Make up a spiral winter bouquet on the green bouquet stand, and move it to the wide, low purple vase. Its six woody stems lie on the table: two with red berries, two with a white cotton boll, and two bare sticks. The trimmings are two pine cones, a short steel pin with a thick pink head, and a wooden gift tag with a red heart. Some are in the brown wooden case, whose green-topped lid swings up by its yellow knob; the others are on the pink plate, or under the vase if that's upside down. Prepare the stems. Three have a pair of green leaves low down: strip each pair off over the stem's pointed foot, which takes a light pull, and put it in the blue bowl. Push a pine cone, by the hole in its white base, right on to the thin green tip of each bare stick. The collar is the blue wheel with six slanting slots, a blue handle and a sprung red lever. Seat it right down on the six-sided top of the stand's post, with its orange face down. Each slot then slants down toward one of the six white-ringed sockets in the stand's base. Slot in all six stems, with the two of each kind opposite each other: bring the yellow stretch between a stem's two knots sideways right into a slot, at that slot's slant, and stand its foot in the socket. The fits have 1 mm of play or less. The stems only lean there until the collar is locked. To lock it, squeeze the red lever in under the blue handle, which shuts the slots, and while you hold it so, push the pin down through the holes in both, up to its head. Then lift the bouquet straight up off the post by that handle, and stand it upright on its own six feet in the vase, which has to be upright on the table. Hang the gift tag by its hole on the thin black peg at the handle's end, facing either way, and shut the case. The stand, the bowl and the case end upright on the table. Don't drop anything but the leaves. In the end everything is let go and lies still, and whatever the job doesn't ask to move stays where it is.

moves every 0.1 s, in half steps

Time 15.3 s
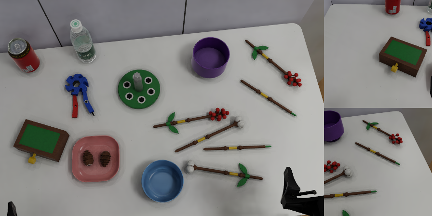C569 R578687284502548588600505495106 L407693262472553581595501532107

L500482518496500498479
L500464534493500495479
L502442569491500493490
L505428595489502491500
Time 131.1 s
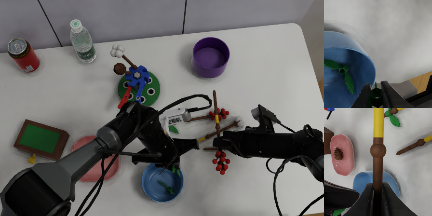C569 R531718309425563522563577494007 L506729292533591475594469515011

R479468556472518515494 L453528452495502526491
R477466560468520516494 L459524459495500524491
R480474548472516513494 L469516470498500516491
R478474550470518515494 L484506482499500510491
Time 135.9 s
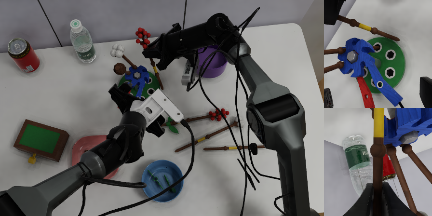C569 R487718369419558506473471408007 L486713336508571570570546446085

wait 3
R498498500502502502494
R494496499505502505494
R491496495507504507494
R489486495511506509494
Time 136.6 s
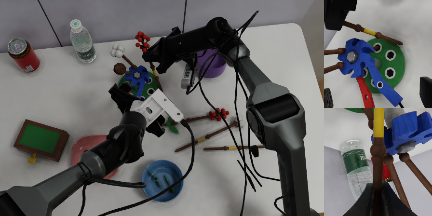C569 R486720368419558506473471408007 L486713336508571570570547446085

R488478499513506512494
R490476501511506509494
R494478503509504507494
R493480505507504507494
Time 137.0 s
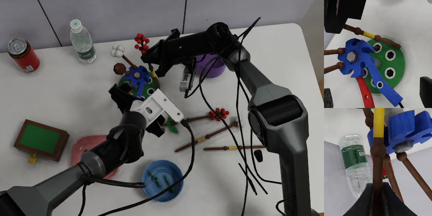C569 R486720367417555509473474407007 L486713336508571570570547446085

R493480505505504505494
R493480505503504504494
R493480505503504504494
R494484503
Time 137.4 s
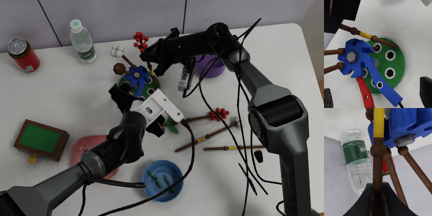C569 R485718368416554511471474408007 L486713336508570570570547446085

R498490502
R504498500
R504502500
R504502500
R504502500
R504502500
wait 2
R502500498500500502494
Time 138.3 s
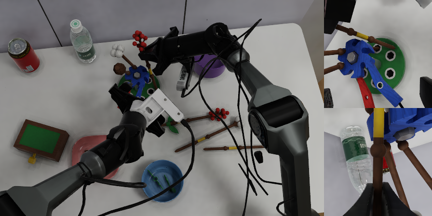C569 R484717367416553512471475408007 L486713336508570571570547446085

R502500498502500504494
R500500500501500506494
R498498502503500508494
R494498501501502508494
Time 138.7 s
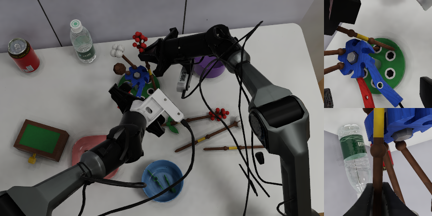C569 R484717367415551512473475407007 L486713336508570571570547446085

R490502499501502506494
R488502501
R488502503
R486506500
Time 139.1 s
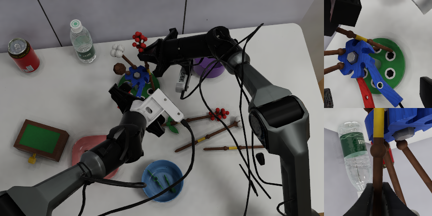C569 R483717367414549513472476407007 L486713336508570571570547446085

R484508498500500498494
R486510498
R486512498498500496494
R490514499499500494494
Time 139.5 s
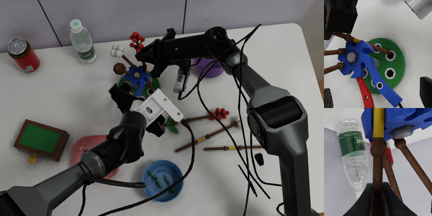C569 R482717367414550513472477407007 L486713336508570571570547446085

R490516499499498494494
R492516499
R494516499
R494516499
